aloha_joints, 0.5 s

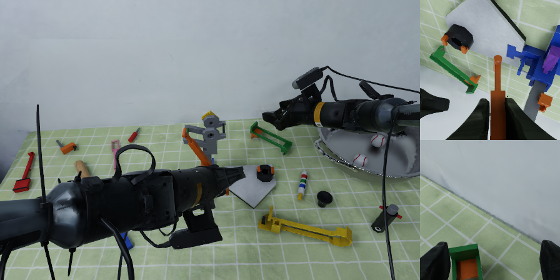R joints 5 127 -82 -75 -31 56, 561 -136 103, 69 56 -46, 63 -78 -1, 60. L joints -47 91 -51 53 16 78, 315 24 136, 62 -34 -71, 3 91 -41, 10. Camera 13 14 547, 71 4 -70, 0 -100 -7
[-0.824, 1.582, -0.884, 0.923, 0.282, 1.364, 0.10, 0.085, 2.214, -1.439, -1.312, -0.549, 0.984, 0.60]

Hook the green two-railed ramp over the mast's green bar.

[-0.824, 1.582, -0.884, 0.923, 0.282, 1.364, 0.00, 0.071, 2.254, -1.428, -1.398, -0.643, 0.939, 0.60]
